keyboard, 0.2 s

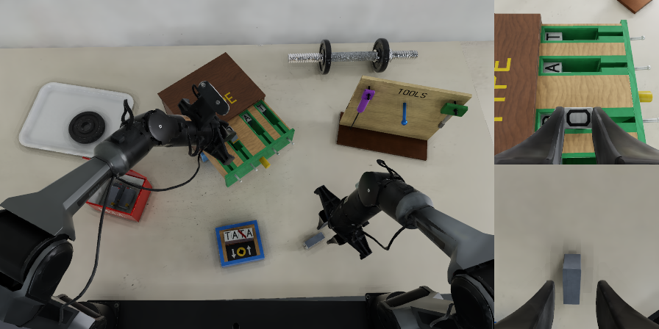R 183 808 174, -23 96 -13, 52 1 -86, 31. L -41 700 369, 54 75 39, 59 -1 -80, 21. Camera 865, 0 92 38, 100 -1 0

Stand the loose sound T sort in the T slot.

L> x10
